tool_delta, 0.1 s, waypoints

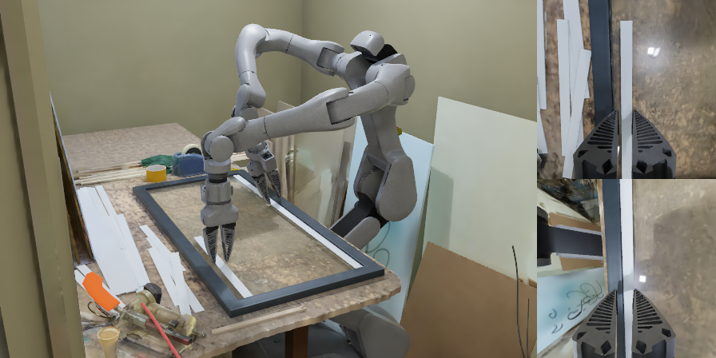R 18 776 1930, 29 95 14, -85 32 -43, 36. L -140 777 1469, 0 100 -1, 90 1 44, 30. Camera 816, 0 34 94, 100 0 0

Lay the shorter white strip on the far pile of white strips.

R499490498487500500514 L500502504500500500501
